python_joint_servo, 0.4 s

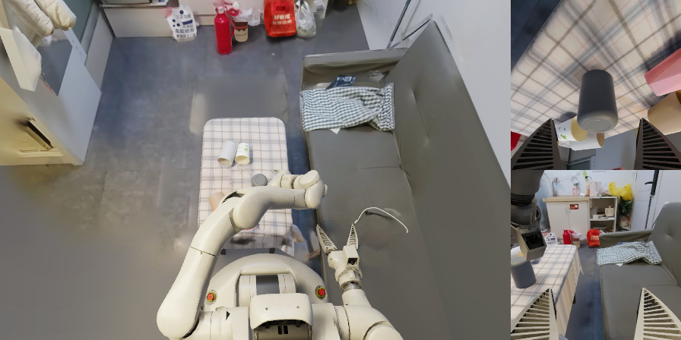R joints -127 9 7 -163 2 -17 10, 339 -262 176, 93 -1 -37, -1 -100 -1, 119. L joints -53 -21 132 -71 -11 46 -74, 572 -8 118, 44 46 -77, -72 69 0, 118. Camera -22 60 1354, 47 -2 -88, -4 -100 0
right.servo_j([-2.213, 0.148, 0.121, -2.837, 0.031, -0.290, 0.174])
right.gripper.move(0.119)
left.servo_j([-0.919, -0.371, 2.309, -1.231, -0.188, 0.794, -1.290])
left.gripper.move(0.118)

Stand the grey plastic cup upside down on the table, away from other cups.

left.servo_j([-0.974, -0.358, 2.286, -1.263, -0.199, 0.790, -1.313])
left.gripper.move(0.120)
